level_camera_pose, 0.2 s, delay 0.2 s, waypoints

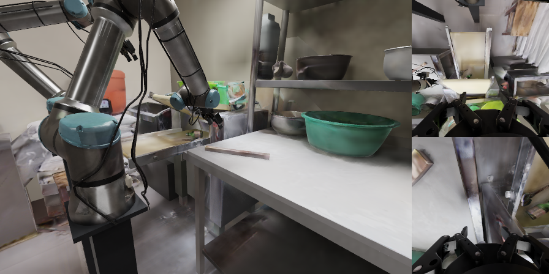R 57 244 1021, 42 84 34, -58 -4 82, 87. L -418 -109 1169, 38 87 32, -66 1 75, 88. Camera 378, 0 29 96, 100 0 0
R514561505542584534442496582087 L396473542538587532434501575088

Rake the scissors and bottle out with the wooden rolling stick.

R508557492547586519463499593087
